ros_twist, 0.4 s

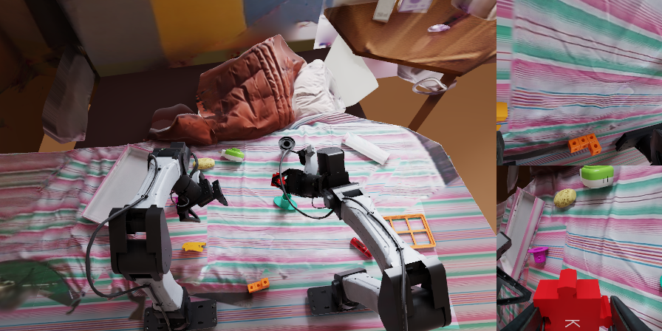R 307 -90 172, 49 66 -57, 10 -69 -72, 43. L 268 123 111, -21 -43 -88, 28 -89 37, 96. Camera -95 31 943, 52 -4 -85, -11 -99 -2

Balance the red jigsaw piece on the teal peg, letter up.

right_twist: {linear: {x: -0.007, y: -0.029, z: -0.047}, angular: {x: -0.62, y: 0.39, z: 0.04}}
right_gripper: {position: 0.038}
left_twist: {linear: {x: -0.084, y: 0.100, z: -0.065}, angular: {x: 0.51, y: -0.07, z: -0.50}}
left_gripper: {position: 0.097}
